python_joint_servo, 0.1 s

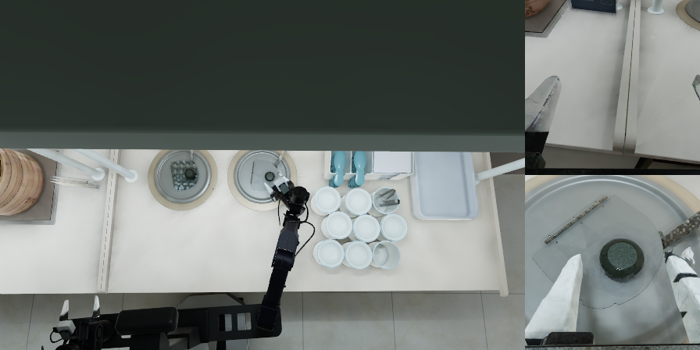R joints -19 132 -73 -35 46 -23, 543 -403 205, 79 46 -40, 51 -86 2, 64. L joints 1 2 -3 3 1 -1, 130 335 316, 99 3 -16, 3 -100 1, 101. Camera 272 -335 1618, 20 -2 -98, -8 -100 0
right.servo_j([-0.336, 2.309, -1.282, -0.612, 0.804, -0.407])
right.gripper.move(0.064)
left.servo_j([0.021, 0.027, -0.060, 0.051, 0.020, -0.023])
left.gripper.move(0.101)

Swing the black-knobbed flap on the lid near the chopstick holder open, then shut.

right.servo_j([-0.328, 2.364, -1.326, -0.609, 0.823, -0.410])
